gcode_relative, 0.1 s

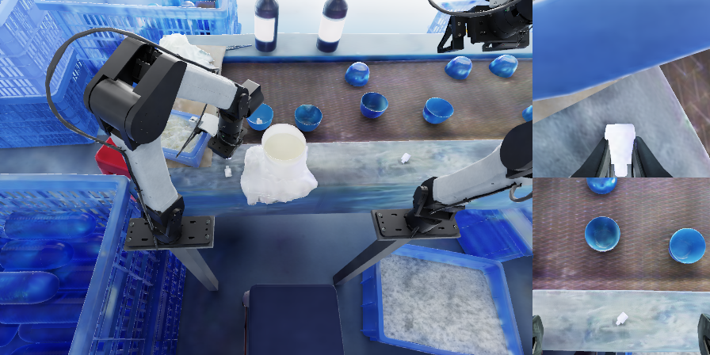R 277 -353 325, 49 1 -87, 2 -100 0, 98. L 234 181 17, 11 18 -98, 85 -52 0, 16. Camera -239 105 688, 50 -5 -87, -5 -100 3

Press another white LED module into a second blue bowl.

T1 G91 G1 X0.0 Y0.0 Z0.0 A0.0 B0.0 C0.0 S98.2
T2 G91 G1 X0.4 Y-0.3 Z8.2 A-0.1 B-0.1 C-0.7 S10.6
